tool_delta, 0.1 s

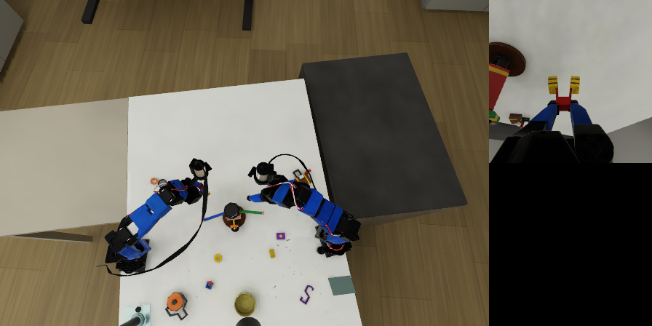R 26 695 170, -58 75 32, 51 3 86, 44. L -147 772 196, 36 87 34, -66 -2 75, 15. Camera 894, -1 94 33, 100 1 0

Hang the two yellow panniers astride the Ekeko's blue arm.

R497505498498499502499 L497485488502500504485
